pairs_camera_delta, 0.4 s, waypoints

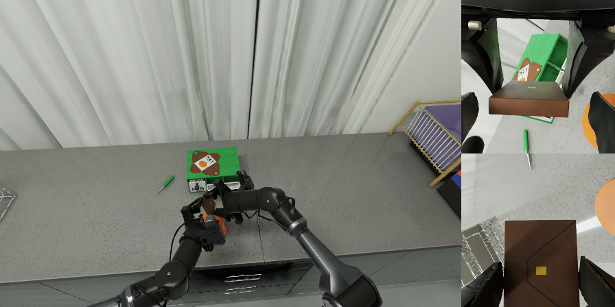R -59 156 717, -77 18 61, 43 85 30, 58. L -70 177 691, 26 -46 85, 41 85 33, 86. Camera 854, 0 -66 -75

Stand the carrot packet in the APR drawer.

R: position x=+0 y=+0 z=+0 rotation rx=+0.1 ry=-0.1 rz=+0.1 grip=-7 | L: position x=-1 y=-5 z=-3 rotation rx=+0.2 ry=+0.8 rz=-1.0 grip=+1
